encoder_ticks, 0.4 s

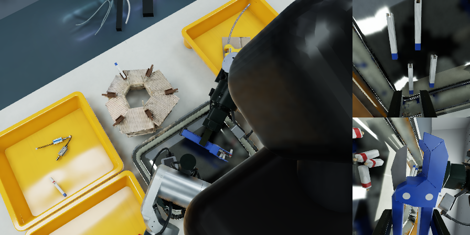R joints -44 -17 10 -45 -85 94 55, 222 -38 53, -41 84 -35, -16 32 94, 45. L joints -16 29 -44 -124 12 98 54, 135 119 37, -1 0 -100, -33 -94 0, 19. Camera 89 156 891, 28 -19 -94, -57 -82 0
1552,1855,2160,1534,1085,3113,2670,45,1867,2380,1553,636,2181,3165,2661,19

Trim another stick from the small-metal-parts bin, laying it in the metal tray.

1552,1855,2160,1534,1085,3113,2670,43,1854,2387,1550,637,2191,3164,2654,20
